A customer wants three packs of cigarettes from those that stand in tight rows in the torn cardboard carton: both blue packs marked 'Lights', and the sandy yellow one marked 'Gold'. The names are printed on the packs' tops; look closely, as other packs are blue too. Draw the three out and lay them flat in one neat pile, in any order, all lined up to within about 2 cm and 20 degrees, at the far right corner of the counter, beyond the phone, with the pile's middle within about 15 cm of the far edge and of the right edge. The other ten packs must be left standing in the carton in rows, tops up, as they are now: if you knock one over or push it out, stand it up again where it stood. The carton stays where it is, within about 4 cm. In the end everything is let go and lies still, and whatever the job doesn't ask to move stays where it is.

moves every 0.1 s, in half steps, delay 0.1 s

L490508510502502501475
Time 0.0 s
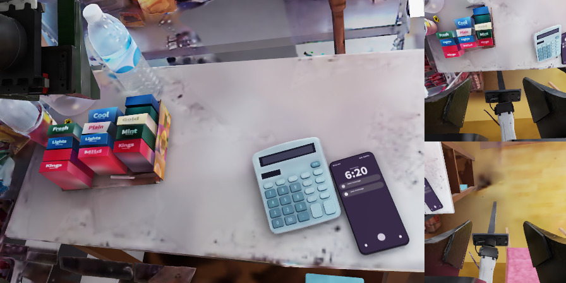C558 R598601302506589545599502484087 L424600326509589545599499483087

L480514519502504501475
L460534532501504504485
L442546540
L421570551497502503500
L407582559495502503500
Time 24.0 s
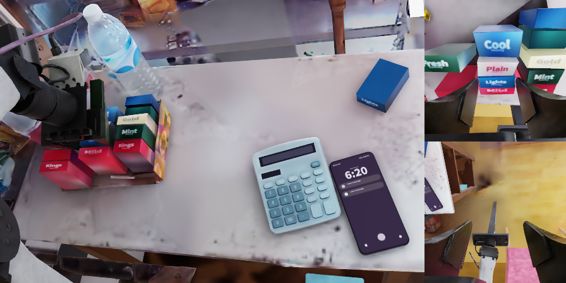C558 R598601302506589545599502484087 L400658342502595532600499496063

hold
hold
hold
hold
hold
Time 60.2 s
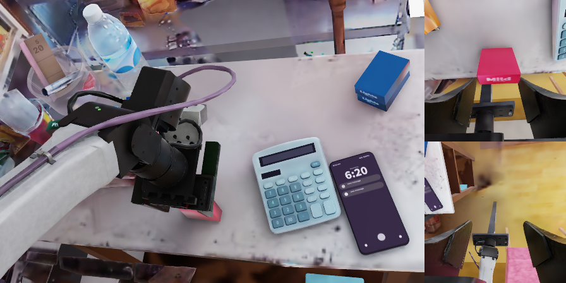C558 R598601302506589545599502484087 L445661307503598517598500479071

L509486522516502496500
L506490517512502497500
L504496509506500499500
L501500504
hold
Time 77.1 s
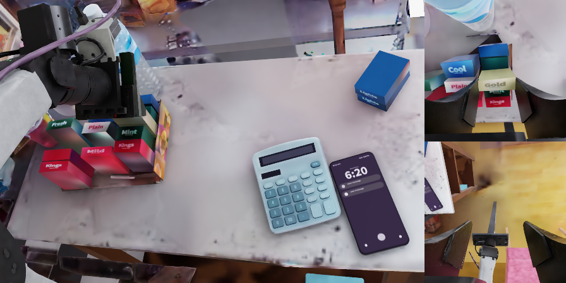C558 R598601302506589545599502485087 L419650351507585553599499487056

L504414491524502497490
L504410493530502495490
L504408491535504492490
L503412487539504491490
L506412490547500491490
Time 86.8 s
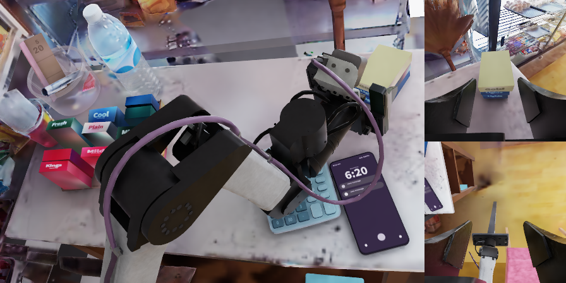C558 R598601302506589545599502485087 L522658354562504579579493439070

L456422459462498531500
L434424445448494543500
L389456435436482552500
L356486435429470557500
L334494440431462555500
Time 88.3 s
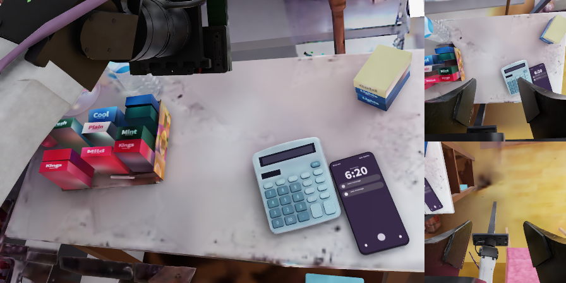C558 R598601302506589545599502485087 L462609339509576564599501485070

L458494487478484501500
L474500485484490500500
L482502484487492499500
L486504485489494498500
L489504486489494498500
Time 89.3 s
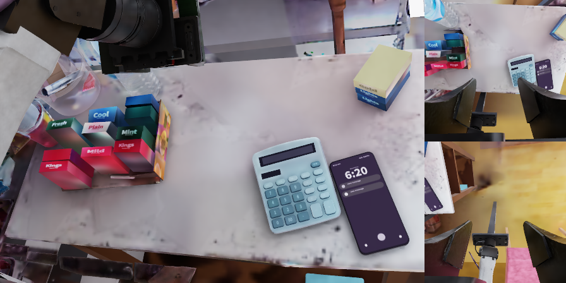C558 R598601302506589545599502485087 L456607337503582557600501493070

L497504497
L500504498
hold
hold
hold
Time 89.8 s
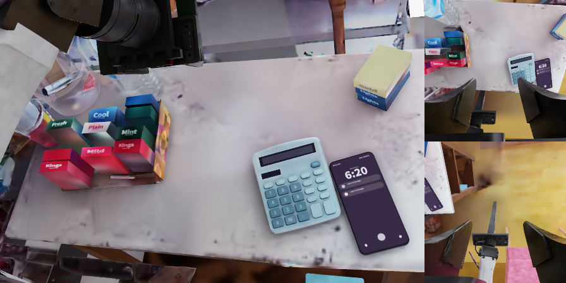C558 R598601302506589545599502485087 L456607337503583556600501494070

hold
hold
hold
hold
hold
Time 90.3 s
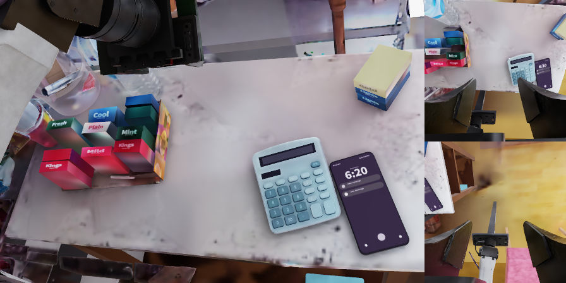C558 R598601302506589545599502485087 L456607337503583556600501494070

hold
hold
hold
hold
hold
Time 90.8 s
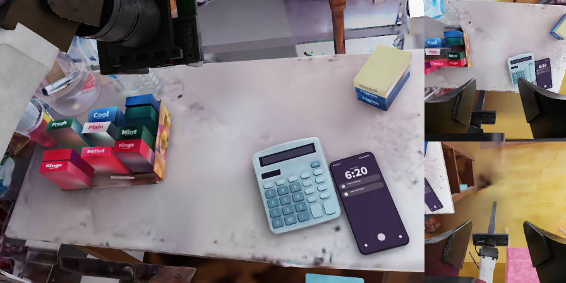C558 R598601302506589545599502485087 L456607337503583556600501494070

done
